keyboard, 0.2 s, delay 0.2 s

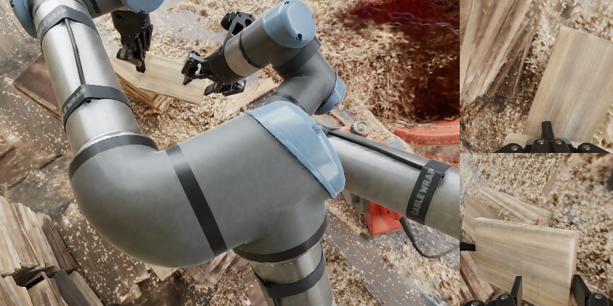R -76 683 434, -56 82 15, 80 58 -16, 53. L -210 686 486, -6 97 -23, 30 24 92, 0. Camera 811, 0 93 37, 100 0 0

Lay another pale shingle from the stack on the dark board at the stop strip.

R> d12 f2 s2 q1 x1 L> d10 f2 s5 q2
